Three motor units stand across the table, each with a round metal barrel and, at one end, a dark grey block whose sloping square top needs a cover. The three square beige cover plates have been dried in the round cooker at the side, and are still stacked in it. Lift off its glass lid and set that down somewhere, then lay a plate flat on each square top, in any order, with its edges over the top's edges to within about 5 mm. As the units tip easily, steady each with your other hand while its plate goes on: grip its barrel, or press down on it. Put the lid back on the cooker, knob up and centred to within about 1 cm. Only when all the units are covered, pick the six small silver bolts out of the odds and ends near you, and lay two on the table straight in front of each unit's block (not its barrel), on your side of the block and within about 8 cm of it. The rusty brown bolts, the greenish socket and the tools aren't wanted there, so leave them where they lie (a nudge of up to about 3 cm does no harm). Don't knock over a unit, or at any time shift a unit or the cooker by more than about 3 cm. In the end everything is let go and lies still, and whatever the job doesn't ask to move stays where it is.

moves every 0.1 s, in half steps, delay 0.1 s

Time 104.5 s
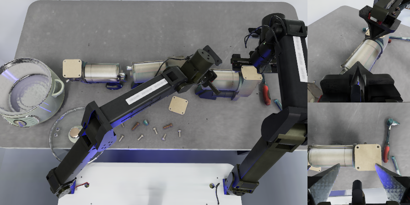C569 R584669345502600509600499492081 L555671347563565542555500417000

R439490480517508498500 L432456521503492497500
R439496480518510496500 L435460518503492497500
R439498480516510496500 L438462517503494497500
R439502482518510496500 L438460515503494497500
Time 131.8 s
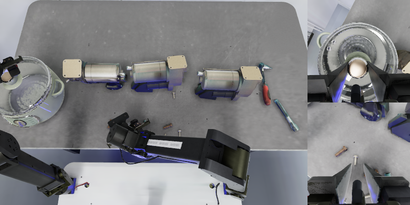C569 R472704305470578555587499549028 L376661337486596525588500548045

R497492503 L494480507505502503490
R497492503 L496484507505502503490
R497494503 L497492503
R499496504 L498494501
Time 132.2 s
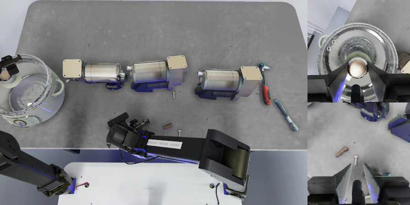C569 R472703305470578555587499549028 L376660338485595527588500547045

R499496502 L498496501
hold
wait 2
L498502501495500497490
L495506503486500492490
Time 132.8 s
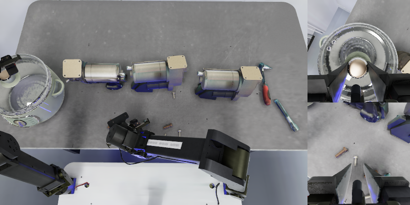C569 R472703306470578556587499549028 L375659338485595527588501547045

R488514513499508502500 L496520499487500493490
R477526525499514502500 L502532492491500495490
R487528519498512499500 L505524491495500497490
R496530514499506498500 L502516499
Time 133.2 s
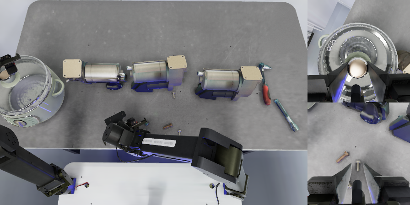C569 R468705308471577557590500545028 L374661338487597523588501547045

R497532512 L502512501
R497534512499504498500 L502512501
R497526510 L502512499
R498518508 L502510499
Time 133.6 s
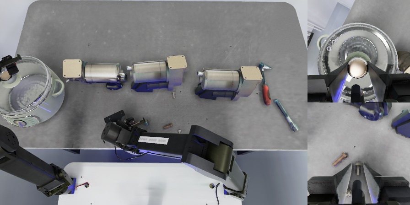C569 R467710310473577557591500542028 L374663339487596523588501547045

R501512504 L502514501
R503510503 L499516504
R506510502 L499518502
R504510501 L500518500500500500490
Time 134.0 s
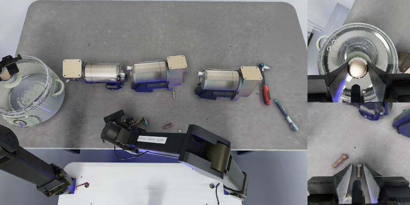C569 R467710311473577558591500542028 L374663339487596523588500547045

R504510499499500498473 L501520498505500503490
R504510499499500498473 L501520498511500507490
R506508500499500496486 L500516500507500506490
R506508500499500496491 L499510502
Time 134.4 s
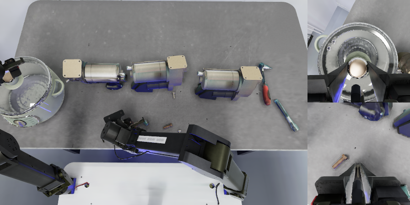C569 R466710311473577558591501542010 L375665339485595528588500547045

R506508500499500498491 L499508502
R506508500499500498491 L498508501
R504506499 L498508501
R504506499 L498508501
R506506500 L498508501
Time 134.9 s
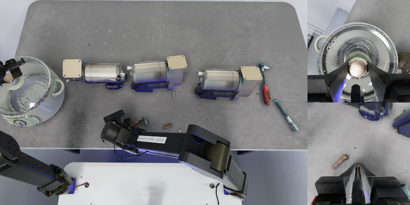C569 R466710311473577558591500542010 L375666339484595528588501547045

R504506499 L498506501
R504506499 L498506501
R504506499 L498506501
R504506499 L498504501501500498520
R504506499 L498504501501500498520
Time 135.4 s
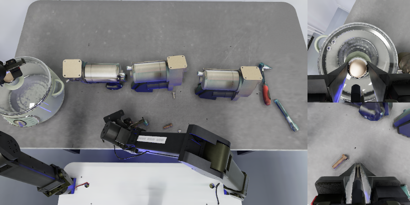C569 R466710311473577558591500542010 L375666339484595529588500547047

R504506499 L499506498498498499515
R504506499 L509510488493500496500
R504506499 L509510488493500496500
R504506499 L506506491495500497500
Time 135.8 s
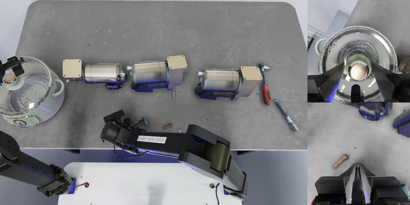C569 R466710311473577558591500542010 L374666340484594530588500547064

R504506499 L503504495
R504506499 L503480497
R504506499 L502458501
R504496499 L502436501502504501500
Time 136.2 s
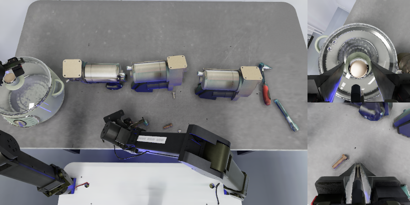C569 R466710311473577558591500542010 L374664339485595528588500547064

R504486499 L502430499502508501500
R504482499 L503438495501510498500
R506462502 L523462485502516499500
R505440503501502502491 L544478476505522497500
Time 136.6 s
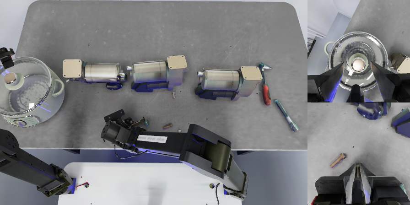C569 R468710311476578557591498541010 L374652339485594531590500544064

R515442514503506505491 L559496472509524498465
R528458520503512505491 L563510471511524499465
R541478525501516502491 L562520475510522501478
R543484526501516502491 L560520479510520501500
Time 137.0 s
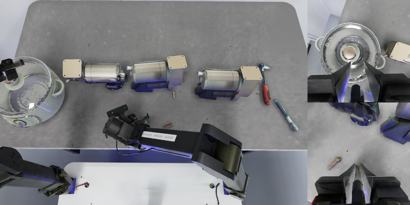C569 R473703314479578558593498537010 L385653333491593535595498531031

R541486525503516505491 L560522479510520501500
R540486527503516505491 L558524478510518501500
R538484529502516507491 L558526478512518501500
R538482529504516507491 L558526478512518501500
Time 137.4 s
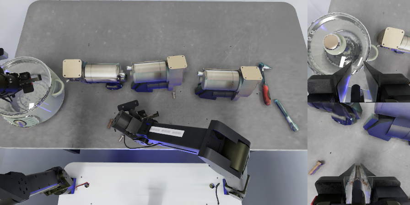C569 R483704318486579559596497527010 L397659327495592540598497520029

R538482529505514505491 L557526480511518499500
R538484529505514505491 L557526480511518499500
R538484529504516507491 L558526478511518499500
R538484529504516507491 L558526478511516499500
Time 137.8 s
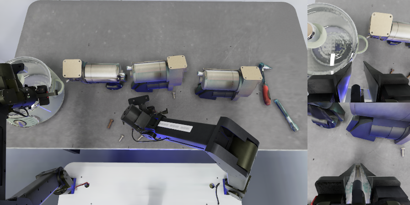C569 R492704323491579561598497518010 L408665321500590544600496508029

R536482528505516505491 L558526478511516499500
R538482529505516505491 L556528478510516501500
R540484529505516505491 L554528477510514501500
R540486529505516505491 L553528479510512501500
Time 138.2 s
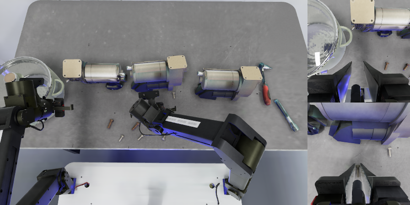C569 R501704328497579561600497508010 L419672316506588547600496496029

R538486529505516505491 L553528479510512501500
R538484529505516505491 L553528479511512499500
R539484531505516503491 L553528479511512499500
R539484531505514503491 L553528479511512499500
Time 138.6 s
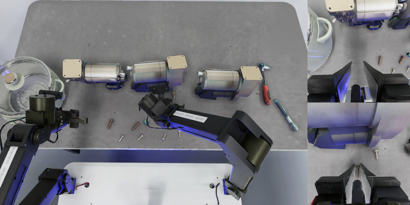C569 R510704333504579561600497497010 L430679310511586550599497485029

R540486529505514503491 L553526479511512499500
R540484529505514505491 L553526479511512499500
R540484529507514506491 L553528479511510499500
R537486531505514505491 L553528479511510499500
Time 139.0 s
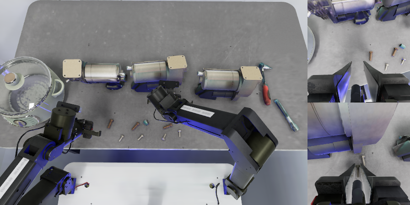C569 R520705337510579561599497487010 L441686304516584552596498474029

R535488530505514503491 L553526479511510499500
R537490531505514503491 L555526481511510497500
R527504530505512503491 L555526481511508497500
R518518527505508503491 L552524483509508496500
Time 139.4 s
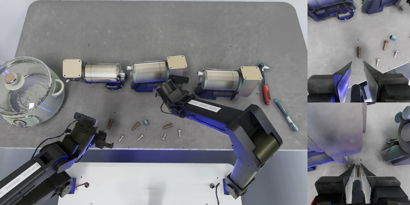C569 R528705342516579560597497478010 L452693299521582553593500463029

R506510518505502503491 L533510492509504496500
R496504514505500503491 L528508495508502494500
R490502514505498505491 L531510494507504496500
R493504513 L531512492507504498500
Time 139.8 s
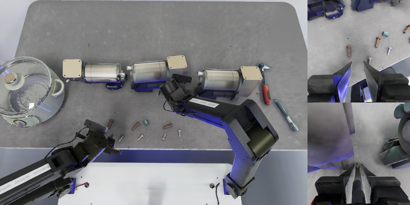C569 R531709345518578560597497475010 L459698295524580555591501458029

R493500511505498503491 L526506495507502496500
R492498508503498503514 L519504497505500495500
R491496504501498502512 L516502500505500495500
R491498502501498502509 L515502500505500497500
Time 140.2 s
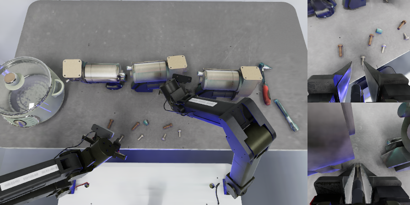C569 R531710346518577561597498474017 L464701293527579555589501455029

R490498499 L515500500505502497500
R488498499 L513500499
R490498499 L513502499
R490498499 L510500501505500497500
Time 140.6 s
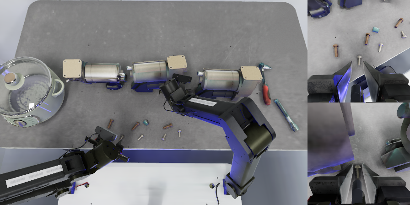C569 R531710346518577561597498474021 L466702292528579555588502453029

R492500498 L505496503
R494500498 L503494505
L501494504
L501494504
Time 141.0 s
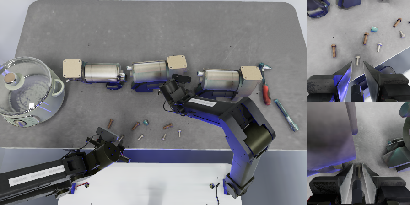C569 R530710346517577562597499475021 L467703292528578555588502453029

L501496504
L501496504
hold
hold
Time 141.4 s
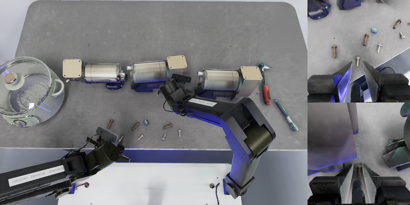C569 R530710346516577562597500475021 L467702292528577556588502453029

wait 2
L506512510500508500500
L512522518500514500500
L517524515498518499500
L514512508499514498500
L514512504501510498500
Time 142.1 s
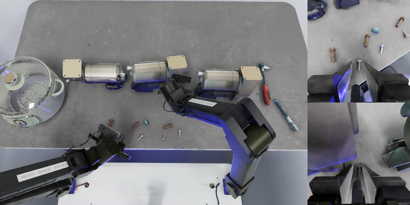C569 R530710346516577562597500475021 L468706295531578555586502449029

L510516503500508500500
L508516502498506499500
L508514502
L508514500
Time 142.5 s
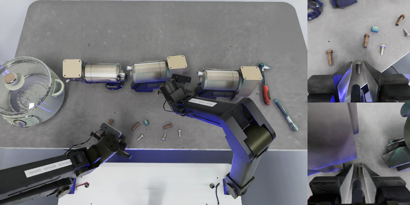C569 R530710346516577562597500475021 L469708296532578554584502446029

L508514502501506498500
L508512502
L506506500
L502506494
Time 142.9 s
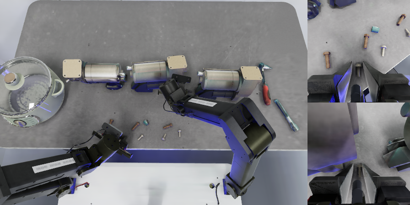C569 R530710346516577562597500475021 L470710298534577555584502445029

L500506492
L500506492
L500506492496502501472
L500506492496502501472
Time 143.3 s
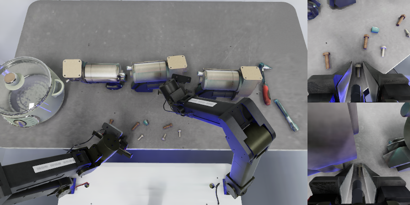C569 R530710346516577562597500475021 L470710298534576555584502445022

L497506495498502501486
L497506495498502501491
L497506495498500501491
L497504497498500501491
L497504497
L497506497
L497504497
L499504498
L497504497
L499502498
L497504497
L499504498
R499484496 L499480498
R498470491 L499458498
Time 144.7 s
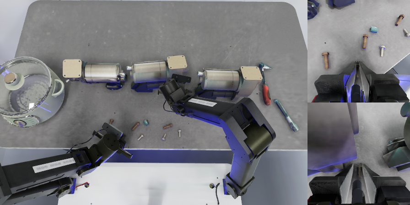C569 R530710346516578561597499475021 L470710297534577553583501444011

R493458481 L483446516502490501491
R488454474504504501500 L472442536507480498491
R485466463504508501507 L454462548509470498491
R487482457504512499507 L448480556511464499491
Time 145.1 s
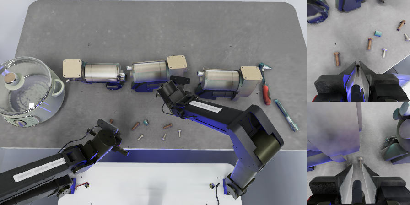C569 R527705340515579560597499477023 L465703299529578555587502450011

R488490453504514499500 L444486562511462497491
R488492453506514500500 L446486562514460495491
R488490453508514500500 L446484564516460496491
R486490453506512500500 L445482566516460496491
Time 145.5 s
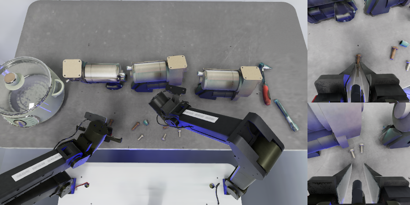C569 R524704329518579559596498473028 L453703308514577562596504472011

R485488455506512502500 L445482566516460496491
R487488455506514502500 L445482566518460496491
R485488455508514502500 L447478569518460494491
R485490455508514500500 L444476570519460497491
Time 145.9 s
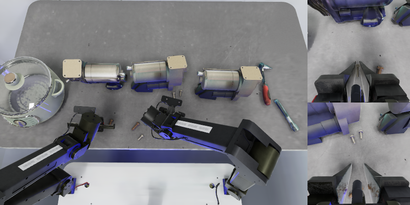C569 R520704318521579557595498469028 L442704317498575566600506497011

R483490456508512500500 L445476568519460497491
R485490457508512500500 L443478568517460498491
R485490455508512500500 L441478567517460498491
R485492455506512500500 L439480567519462499491
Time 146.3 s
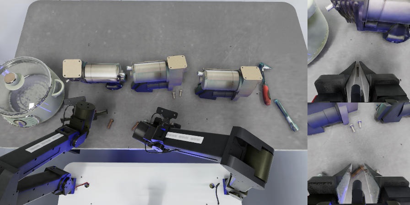C569 R516704308523579557594498465028 L431704327481572567598505521011

R485492457506512500500 L444490564517466498491
R486492461506512502500 L454494558517470498491
R491492473506510502500 L467492545515478500491
R492494477506508502500 L479500534513486499491
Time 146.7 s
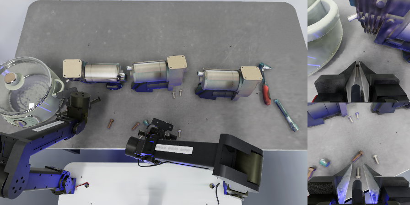C569 R513703299526578557592498460028 L421705335469569565592504540011

R492494477506506502500 L488506528510494501491
R492494477504506501500 L491506525510496501491
R492494483504506501500 L494502523510498501491
R496496493504504499500 L497496520510498501491
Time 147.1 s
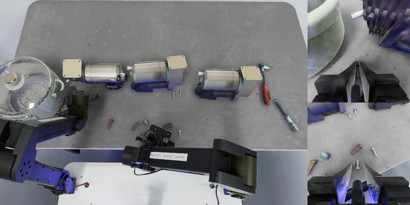C569 R511703293527578557591499458028 L419709338466568565590504543011

R498496493 L498494514508498500514
R496494493504504501500 L499494510506498500512
R494494490 L499492510504498499508
R494496490 L499490510
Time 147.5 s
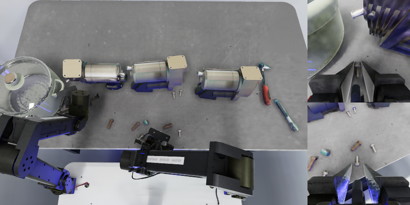C569 R510703291528578556590499457028 L418710339466567566590503544021

R494496490502504499500 L499492510
R497494497 L499492510506500500500
R499494502 L500490508506500500500
R501496504 L500492506
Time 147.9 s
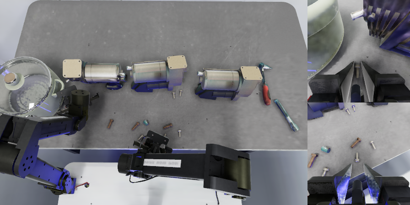C569 R509703289529578556590498456028 L418709339466566567590502544021

R501496504 L499496502
R501496504
R501496504
R501496504
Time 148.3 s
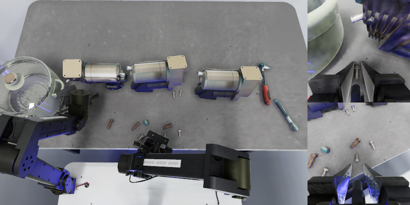C569 R509703289529578556589498455028 L419709340466566567590502544021

R499496504
hold
hold
hold
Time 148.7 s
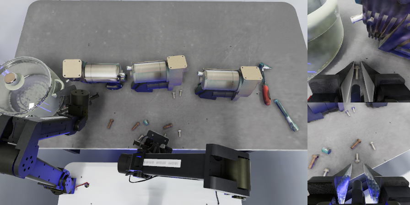C569 R509702289529577557589499455028 L419709340466566567590502544021

hold
R503514511500498500500
R507524519500496500500
R505526522499494502500
R499516512499494502500
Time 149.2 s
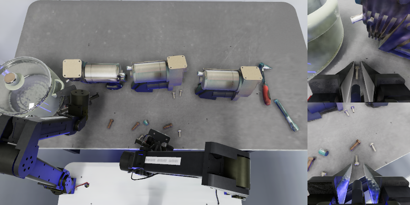C569 R511705291529577557590499456028 L419709340466565567590502544021

R496514507
R498514508
R500516508
R500516506
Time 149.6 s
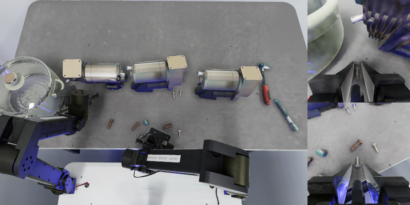C569 R511708293528577557590499457028 L418709340466565567590502544021

R500516506
R500516506
R498512506502496501500
R497506503
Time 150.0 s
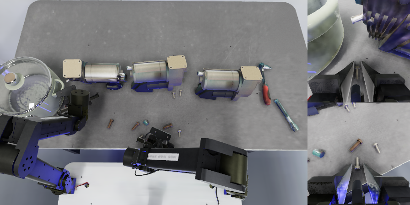C569 R511710294528577558590499457028 L418709340466565567590502544021

R498506499
R497506497
R497506497
R497506497496500501473
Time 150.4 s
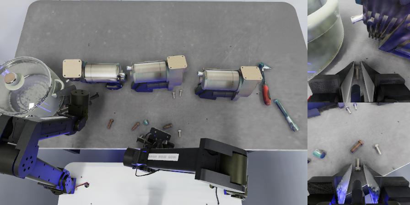C569 R511710295528576559591500458028 L418709340466565567590502544021

R497506497496500501473
R503506495496500499486
R503506495496500499491
R503506495496500501491
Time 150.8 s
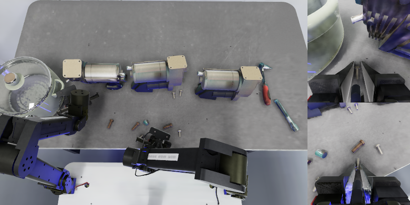C569 R511710295527576560591500459010 L418709340466565567590502544021

R503506495496500501491
R503506495
R503506495
R503506495
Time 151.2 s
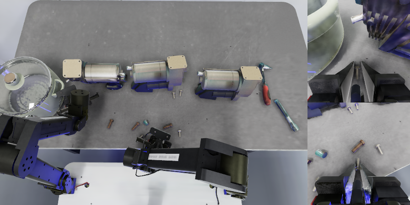C569 R511710295526576560591501459010 L418709340466565567590502544021

R503506495
R503506495
R503506495
R503506495
R503506495
R503484495
R503462495
R521446506
R539442519502496499491
R559464526503492497491
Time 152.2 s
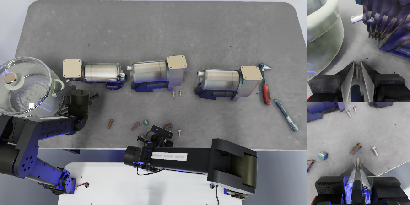C569 R513704295526578557591500459010 L418709340466565567590502544021

R567484528503490497491
R565492534504488499491
R561490537506488502491
R559490536506488502491
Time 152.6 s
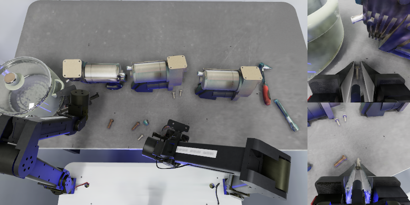C569 R527703299524579557593498463010 L418709340466565567590502544021

R559490536506488502491
R559492534506488502491
R559492534506486502491
R559492534506486502491
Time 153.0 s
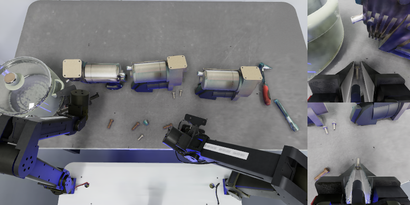C569 R541703304521578559595498469010 L418709340466565567590502544021

R557490536506486502491
R557490536504486501491
R559490536504486501491
R559490536506486502491
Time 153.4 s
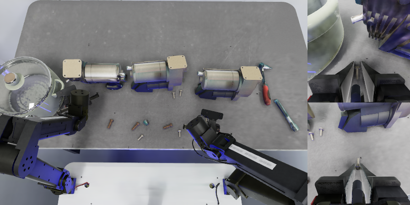C569 R555703309517579559597499475010 L418709340466565567590502544021

R558490538506486502491
R558490538506484502491
R558488538508484502491
R560486541508484500491
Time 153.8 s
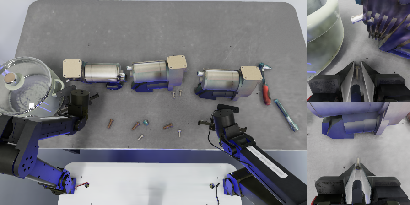C569 R568704314512580559598500480010 L418709340466565567590502544021

R561486541508484500491
R561484541509484498491
R560482545511484499491
R564480546511484499491
